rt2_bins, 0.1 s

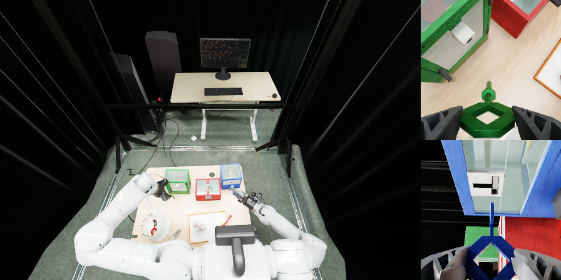R 423 -94 120, 64 77 0, 0 0 -100, 40. L 384 340 224, 16 -27 -95, -76 -65 6, 42. Camera -57 72 1274, 64 -1 -77, -3 -100 -1

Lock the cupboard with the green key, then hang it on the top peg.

0 128 128 128 128 128 128 255 131 132 129 132 131 127 255
